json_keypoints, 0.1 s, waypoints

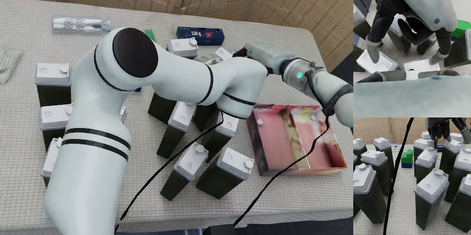R 448 -176 244, -8 53 -84, 99 17 1, 17, tips -12 99 115, -29 114 143, -31 81 89, -41 86 70, -56 84 59. L 433 -145 221, -13 -68 -72, 93 17 -33, 93, tips -11 71 140, -1 152 148, 13 80 96, 28 85 79, 41 88 64. Camera -5 199 853, 47 -28 -83, -14 -96 25
{"right": {"points": [457.9, -240.1, 345.0, 430.2, -179.5, 243.6, 466.2, -173.4, 243.9], "thumb": [-11.6, 99.3, 114.5], "index": [-29.0, 113.6, 142.5], "middle": [-30.6, 80.9, 89.5], "ring": [-40.8, 86.3, 69.9], "little": [-55.8, 84.1, 58.9]}, "left": {"points": [448.9, -63.5, 307.0, 485.7, -135.6, 201.8, 380.6, -155.1, 239.4], "thumb": [-11.2, 71.4, 140.0], "index": [-1.5, 151.8, 148.5], "middle": [13.5, 79.8, 96.2], "ring": [27.6, 85.3, 78.9], "little": [41.4, 87.5, 63.6]}}

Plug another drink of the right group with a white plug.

{"right": {"points": [459.7, -232.2, 324.7, 437.2, -170.7, 223.7, 456.8, -167.0, 223.6], "thumb": [-11.7, 99.2, 114.9], "index": [-29.0, 113.7, 142.6], "little": [-55.7, 84.1, 58.8]}, "left": {"points": [447.7, -62.1, 303.3, 484.0, -133.6, 197.4, 378.6, -153.3, 236.0], "index": [-1.6, 152.5, 148.3], "little": [41.4, 87.5, 63.5]}}
